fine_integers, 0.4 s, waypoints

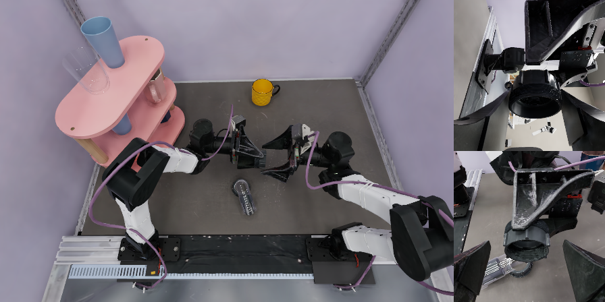R 236 -73 198, 12 99 1, 99 -12 -5, 88. L 240 -52 188, -12 -99 0, 2 0 100, 57. Camera -107 21 854, 49 3 -87, 0 -100 -4
23565,-7301,19843,-13111,-11001,-12670,8775,23962,-5248,18842,15708,-767,-1098,5675

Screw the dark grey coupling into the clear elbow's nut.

23700,-6999,19310,-13283,-10914,-12482,8856,24160,-5349,18874,15733,-709,-1087,1655
